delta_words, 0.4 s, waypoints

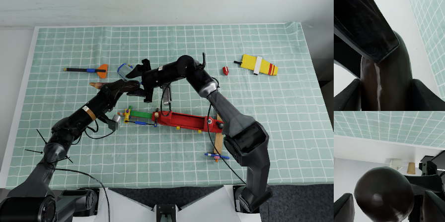R -122 681 353, -85 53 1, 7 14 -99, 57. L -155 685 350, 62 18 76, -23 97 -5, 40. Camera 928, 0 93 36, 100 0 0

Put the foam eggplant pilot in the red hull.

R left 4 down 5 away 2 tipaway 0 open 1 L right 0 close 4
